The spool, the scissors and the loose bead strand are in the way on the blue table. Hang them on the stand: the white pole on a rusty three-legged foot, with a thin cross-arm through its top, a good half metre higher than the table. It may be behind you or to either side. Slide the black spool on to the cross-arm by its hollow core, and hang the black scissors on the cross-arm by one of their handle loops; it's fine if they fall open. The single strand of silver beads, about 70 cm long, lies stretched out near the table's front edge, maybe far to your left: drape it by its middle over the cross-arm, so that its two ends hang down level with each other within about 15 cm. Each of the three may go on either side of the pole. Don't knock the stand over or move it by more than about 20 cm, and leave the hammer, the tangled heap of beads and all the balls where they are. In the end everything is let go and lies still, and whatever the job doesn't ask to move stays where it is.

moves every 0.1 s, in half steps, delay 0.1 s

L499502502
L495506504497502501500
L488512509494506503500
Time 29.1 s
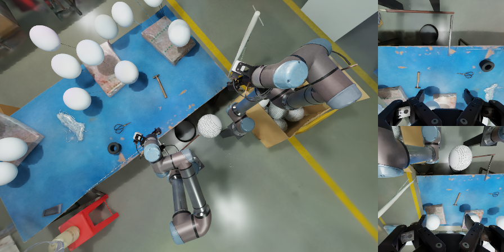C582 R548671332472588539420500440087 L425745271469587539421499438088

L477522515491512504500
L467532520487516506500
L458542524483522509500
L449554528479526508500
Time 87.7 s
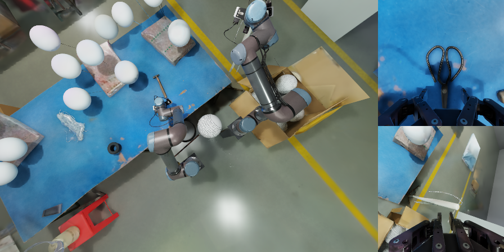C582 R581700434523579557530439573021 L427868339500600499483501599078

L500472504502500501507
L500482504502500501505
L500488504
L499492502
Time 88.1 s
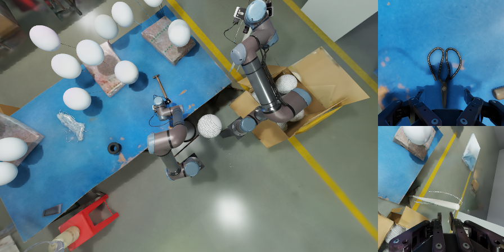C582 R581700434523579557530439573021 L427864339500600500483500599087

L499494502
hold
hold
hold
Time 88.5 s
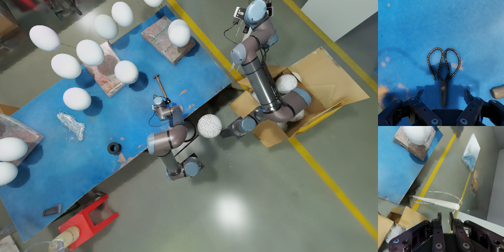C582 R581700434523579557530439573021 L427864339500600500483500599087

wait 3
L486500496
L444496488501496503500
L378490470501490505500
L301480443501484510500
L227472404501478514500
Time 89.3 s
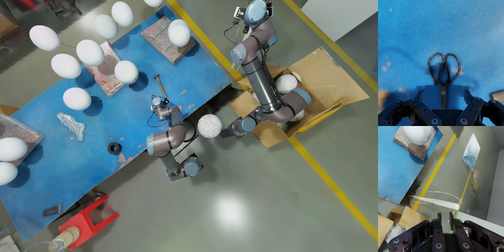C582 R581700434523579557530439573021 L421863338499600500482499598087

L268476414502482513500
L224470374501478514500
L295478400500484512500
L248470349498480515500
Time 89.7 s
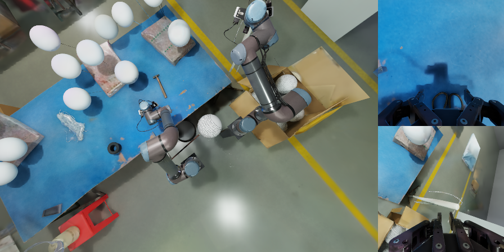C582 R581700434523579557530439573021 L391860327493600501474497596087

L308478377498484511500
L256468319496478514500
L313476352496484511500
L271466290494478515500
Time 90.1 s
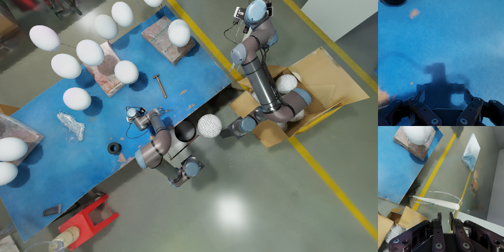C582 R581700434523579557530439573021 L361856308487599499465496594087

L325474332494484510500
L295466270492478514500
L347474319494484510500
L325466265491480511500
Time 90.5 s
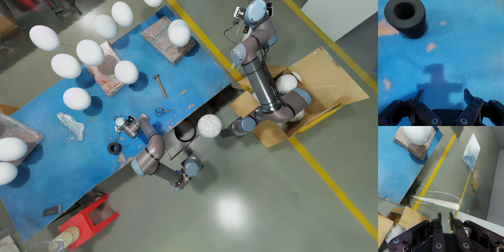C582 R581700434523579557530439573021 L341853289483598496459497591087

L371474317493484508500
L360468273490482508500
L397476325491486507500
L394474298491484507500
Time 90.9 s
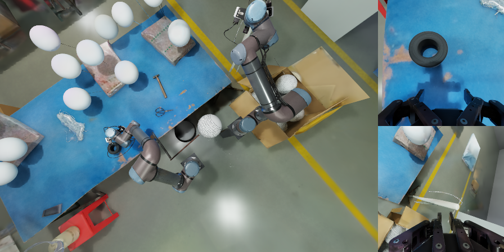C582 R581700434523579557530439573021 L321848261479597491452498588087

L406474301491486507500
L423478324492488505500
L445484372495490504500
L466492420496494502500
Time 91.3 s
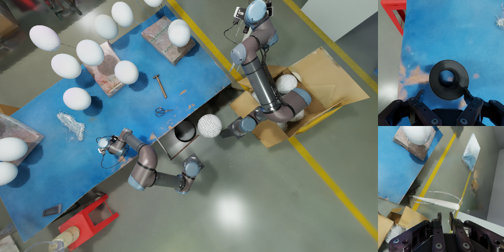C582 R581700434523579557530439573021 L311845239477596486447500585087

L482496457
L492500479
L494502490
L497502494
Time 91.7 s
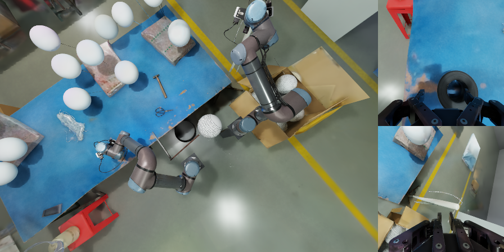C582 R581700434523579557530439573021 L309845234477596485446500584087

hold
hold
hold
hold
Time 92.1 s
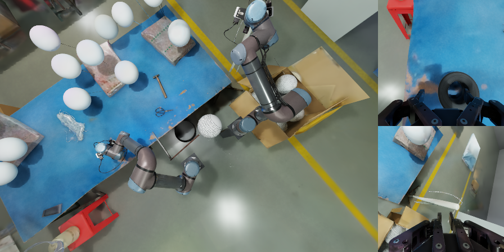C582 R581700434523579557530439573021 L308845233477596485446500584087

hold
R469518509497496501500
R384568527492490505500
R255646541482478510500
R270640536483480509500
R314614525486484508500
R223680508479476511500
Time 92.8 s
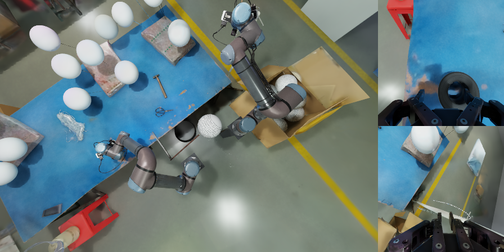C582 R558713439516583554526444579021 L308845233477596485446500584087

R278646502483480509500
R320620498487484506500
R208706460476474509500
R261672461480480507500
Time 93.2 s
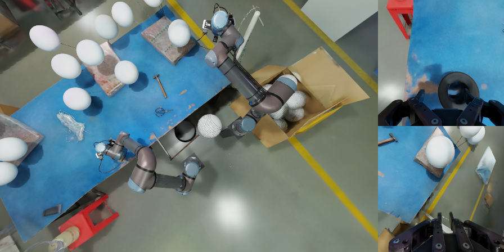C582 R533729439509586549521450584021 L308845234477596485446500584087

R304644463483484506500
R200738402471474506500
R259696413476480505500
R304662424481482505500
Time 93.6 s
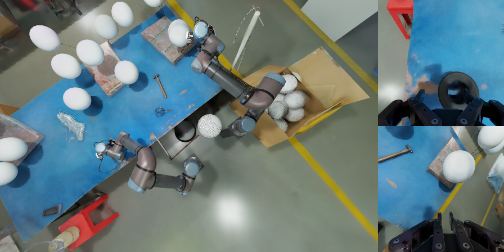C582 R506749433503590543516457589021 L308845234477596485446500584087

R220758344470474503500
R279710367476480502500
R323674386480484502500
R265766296470476499500
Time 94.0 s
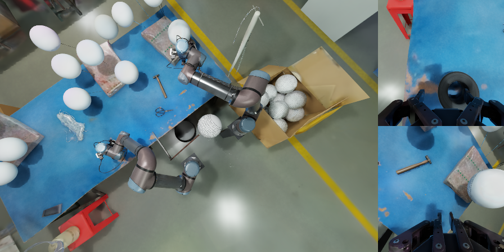C582 R476774420498594533508467594021 L308845234477596485446500584087

R317714329475480499500
R356674359479484499500
R323754272472478497500
R366702314477482496500
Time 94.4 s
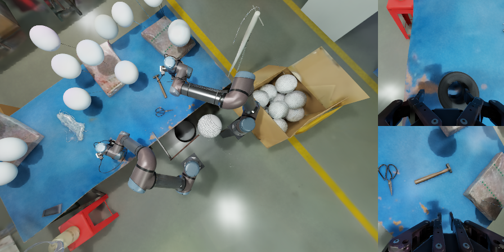C582 R454799401495597523500477597021 L308845234477596485446500584087

R397664348481486496500
R383728273476482493500
R416680320481486493500
R435644355484488495500
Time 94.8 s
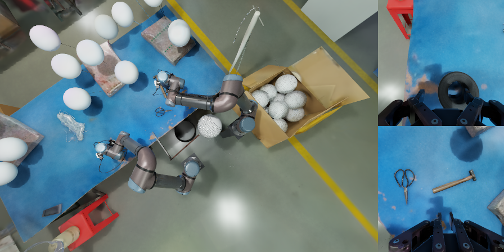C582 R437826375496599513492487599021 L308845234477596485446500584087

R436688302479486492500
R454646345485488494500
R456678307482486492500
R471636353485490494500
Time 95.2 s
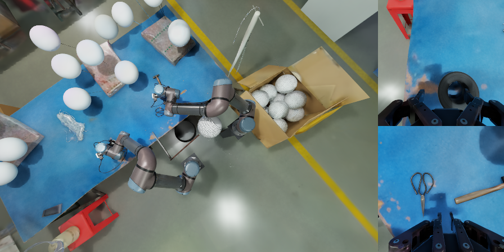C582 R429845355498600506486494599021 L308845234477596485446500584087

R480620369487492495500
R489582412491494495500
R496554444495496497500
R499532469
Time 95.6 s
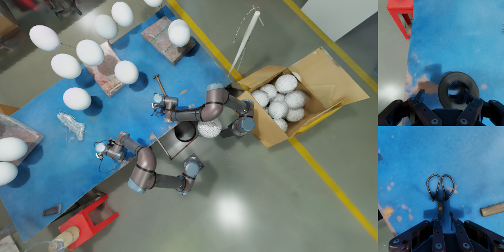C582 R427857340500600501483499598021 L308845234477596485446500584087

R500518484
R502510492
R502508497
R501506498
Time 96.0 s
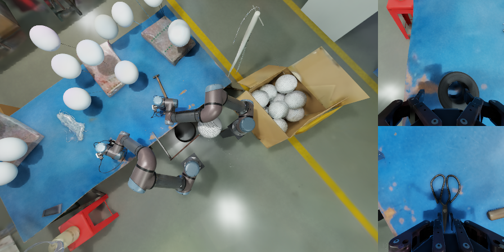C582 R427859338500600500482500598021 L308845234477596485446500584087

hold
hold
hold
hold
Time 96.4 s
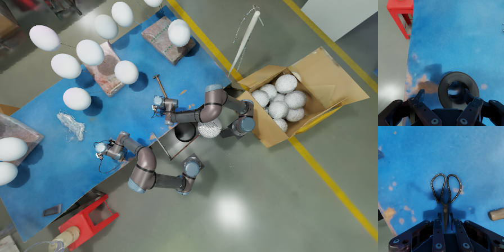C582 R427860338500600500482500598021 L308845234477596485446500584087

hold
hold
R496508502500500500515
R494518503500500500515
R492528505500500500515
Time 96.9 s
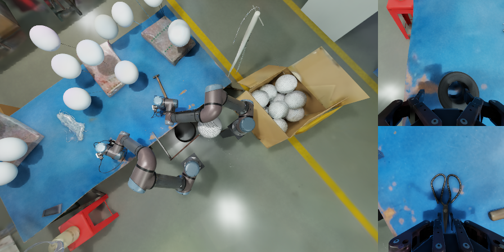C582 R427860338500600500482500598021 L308845234477596485446500584087

R491536507500502500515
R492540505500502500506
R494540506
R495532504
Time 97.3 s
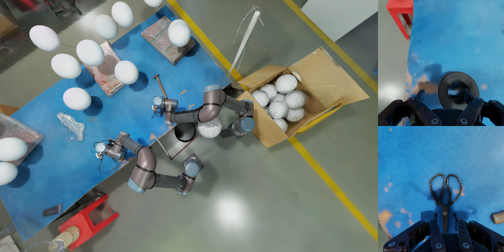C582 R426865339500600500482500598036 L308845234477596485446500584087

R496532502
R499530502
R499528502
R499528502
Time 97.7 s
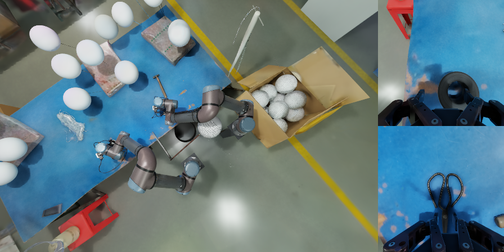C582 R426868339500600500483500599036 L308845234477596485446500584087

R500526500
R500526500
R502524501
R502518501
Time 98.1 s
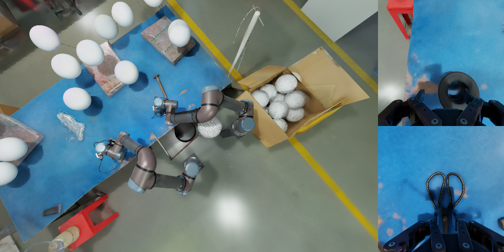C582 R425871339500600500483500599036 L308845234477596485446500584087

R502512501
R502508501
R502504501500500500464
R502502501500500500464
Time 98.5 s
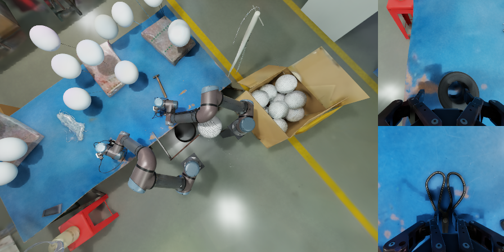C582 R425873339500600500483500599036 L308845234477596485446500584087

R502502501500500500464
hold
R500500500500500500475
R501494498500500500483
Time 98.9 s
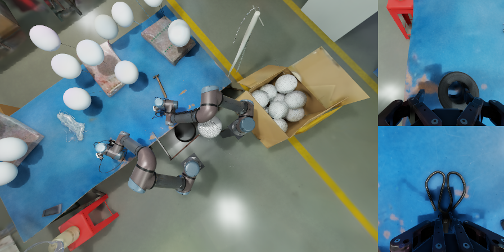C582 R426873339500600500483500599017 L308845234477596485446500584087

R501494498500500500483
R501494498500500500483
R501494498
R501494498
R500494500
R498494499
R498482499
R498470499
R497462501
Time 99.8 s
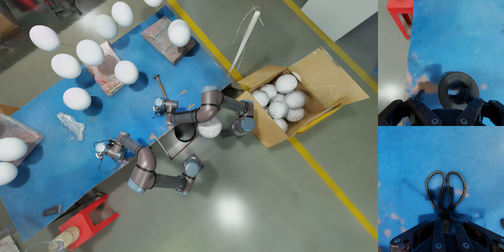C582 R426872339500600500483500599017 L308845234477596485446500584087

R498464499
R498472499
R497482501
R496490500
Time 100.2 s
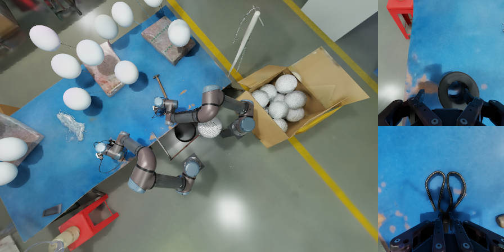C582 R426868339500600500483500599017 L308845234477596485446500584087

R496494500
R496496500
hold
hold
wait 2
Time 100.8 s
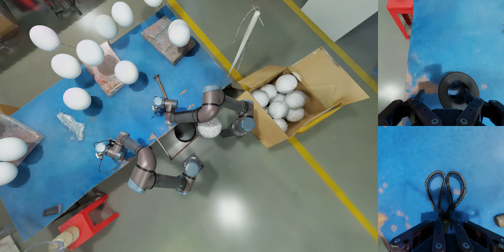C582 R426867339500600500483500599017 L308845234477596485446500584087

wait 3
R505492512501500503490
R512466547502506508490
R528424598508514518490
R553372662513524529490
R588318721520536542490
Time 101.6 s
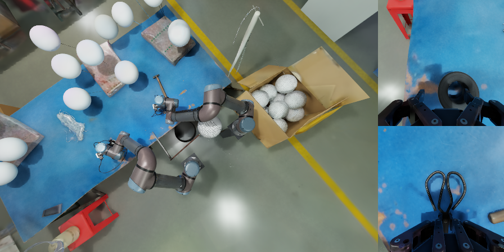C582 R427863344497600501485499599017 L308845234477596485446500584087

R579344688516530535490
R619310723521538543490
R597358666517530531490
R650318707522540541490
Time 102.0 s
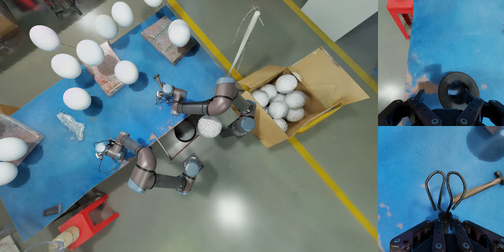C582 R436843368482598510499490600017 L308845234477596485446500584087

R623360658518532532490
R686314696527542541490
R651356650523534532490
R723312681531546542490
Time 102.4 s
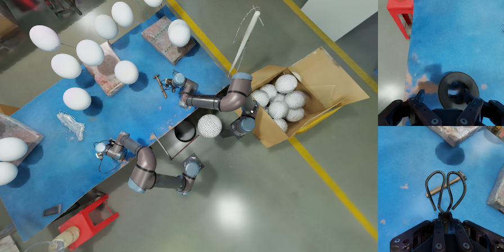C582 R452823389469593522516483597017 L308845234477596485446500584087

R680356636525536533490
R639394598518526525490
R705360614526536531490
R664394585521528524490
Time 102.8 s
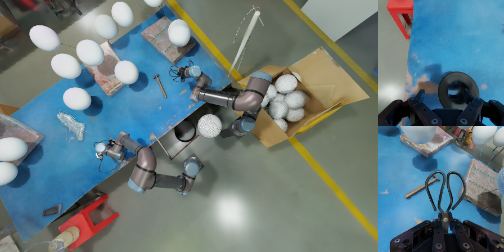C582 R473805407461585536533476591017 L308845234477596485446500584087

R757344608532544535490
R709378582527536530490
R788348582536548537490
R726384557528538528490
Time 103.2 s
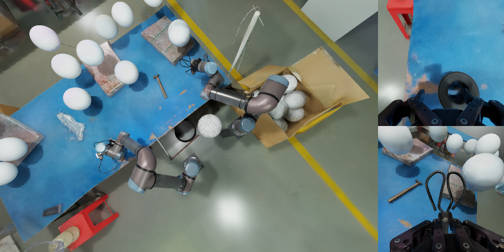C582 R501787420457573553552472581017 L308845234477596485446500584087

R791364546535548535490
R725400528529538526490
R779386511536546530490
R714418503528534523490
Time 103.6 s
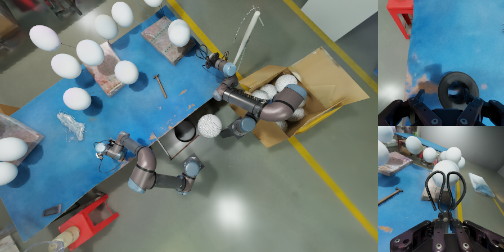C582 R532772425459559569568470566017 L308845234477596485446500584087

R756410484533542527490
R694434482526532520490
R722430466529536522490
R725434454531538523490
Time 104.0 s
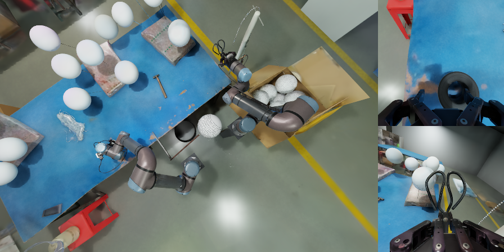C582 R556763424464547581579470553017 L308845234477596485446500584087

R717442447529536522490
R677456451525530517490
R622472463516520512490
R573486475510512506490
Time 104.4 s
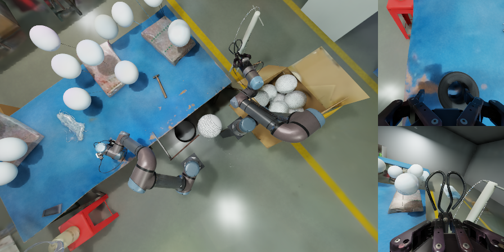C582 R581755419473534590588472537017 L308845234477596485446500584087

R538494487505506503490
R519498495
R511500497
R505502499
